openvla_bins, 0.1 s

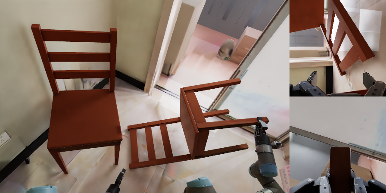R 706 151 1080, 21 -78 59, 14 62 77, 34. L -151 542 1236, 37 -49 78, -25 76 60, 87. Camera 1447, 16 -66 -74

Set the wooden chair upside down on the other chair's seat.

127 126 127 128 129 126 1 128 128 128 128 128 128 255
